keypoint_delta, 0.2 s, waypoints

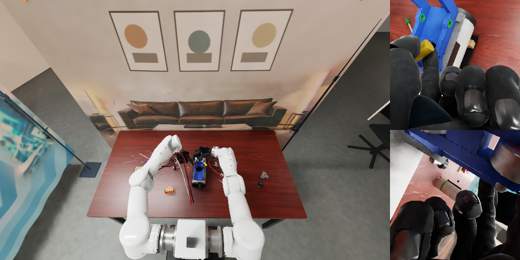R -15 1086 590, -62 15 -77, 62 -51 -59, 22, tips -52 -137 167, -23 -164 159, -30 -151 102, -14 -149 95, -3 -130 70. L -33 1087 564, 81 26 -53, -19 97 17, 11, tips -16 145 197, -5 154 184, -1 133 118, 2 131 100, 14 126 83. Camera 1282, -1 77 63, 100 2 0

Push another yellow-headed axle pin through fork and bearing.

R500500500505496496496504504t500500500i500500500l500500500 L504500504501492498498508501t500500500r500500500l500500500
